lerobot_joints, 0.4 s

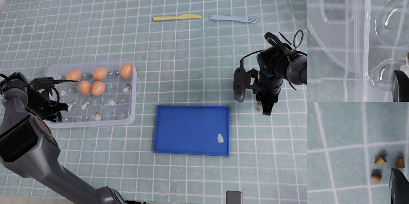R joints 29 113 -74 1 53 -55, 323 -120 24, -2 -1 -100, 99 -13 -2, 13. L joints 37 106 -77 2 63 36, 275 523 32, -5 -2 -100, 5 -100 1, 14. Camera -30 7 863, 38 21 -90, 6 -98 -21
{"right_j1.pos": 29.1, "right_j2.pos": 112.5, "right_j3.pos": -73.7, "right_j4.pos": 0.9, "right_j5.pos": 52.8, "right_j6.pos": -54.8, "right_grip.pos": 13, "left_j1.pos": 36.6, "left_j2.pos": 106.2, "left_j3.pos": -76.6, "left_j4.pos": 1.7, "left_j5.pos": 63.1, "left_j6.pos": 35.5, "left_grip.pos": 14}

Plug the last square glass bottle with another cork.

{"right_j1.pos": 29.5, "right_j2.pos": 113.5, "right_j3.pos": -72.3, "right_j4.pos": 0.6, "right_j5.pos": 50.6, "right_j6.pos": -53.9, "right_grip.pos": 13, "left_j1.pos": 36.6, "left_j2.pos": 106.2, "left_j3.pos": -76.6, "left_j4.pos": 1.7, "left_j5.pos": 63.1, "left_j6.pos": 35.5, "left_grip.pos": 8}
